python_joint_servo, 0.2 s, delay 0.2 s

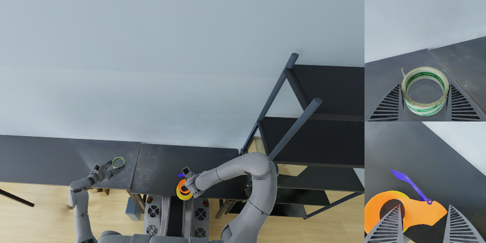R joints 43 -29 -142 -142 142 -7 -56, 413 -107 113, 44 -4 -90, 53 -80 29, 91. L joints 99 27 -36 -106 0 37 -62, 521 433 60, 75 -34 -57, -42 -91 -1, 92. Camera -42 -37 1285, 62 1 -78, 4 -100 1
right.servo_j([0.757, -0.509, -2.480, -2.483, 2.472, -0.127, -0.983])
right.gripper.move(0.091)
left.servo_j([1.732, 0.465, -0.620, -1.850, 0.004, 0.645, -1.079])
left.gripper.move(0.092)

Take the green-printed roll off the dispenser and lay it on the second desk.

right.servo_j([0.747, -0.449, -2.519, -2.487, 2.459, -0.054, -0.976])
right.gripper.move(0.052)
left.servo_j([1.735, 0.453, -0.605, -1.807, 0.006, 0.592, -1.063])
left.gripper.move(0.086)
